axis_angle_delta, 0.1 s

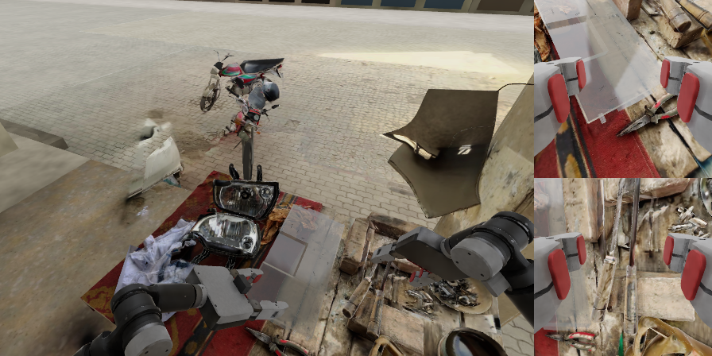R 508 -403 181, 38 3 -92, -51 -83 -24, 106. L 444 -12 168, 39 -58 -71, -84 -55 -1, 106. Base. Camera 75 -2 903, 77 -1 -63, -1 -100 0

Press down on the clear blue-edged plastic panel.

right position: -0.1 -0.1 -0.3; rotation: -0.21 0.95 -0.24 0.4; gripper: 6.6
left position: 0.0 -0.1 -0.5; rotation: 0.25 0.87 0.42 0.4; gripper: 6.4
base: 0.0 0.0 0.0
